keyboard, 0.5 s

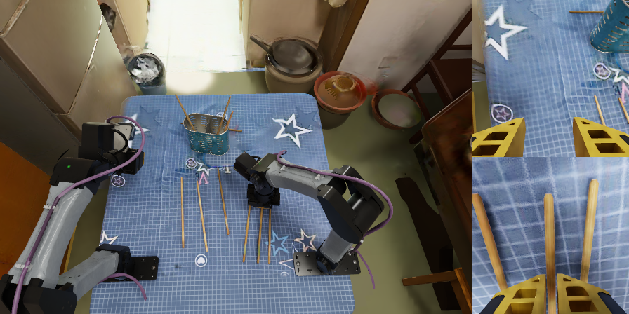R 95 898 300, 4 100 -7, 99 -5 -12, 4. L -297 713 385, 7 80 60, 99 0 -12, 33. Camera 920, 1 88 47, 100 -1 0

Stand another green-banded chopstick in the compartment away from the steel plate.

R> a7 r13 w7 i2 j2 x4
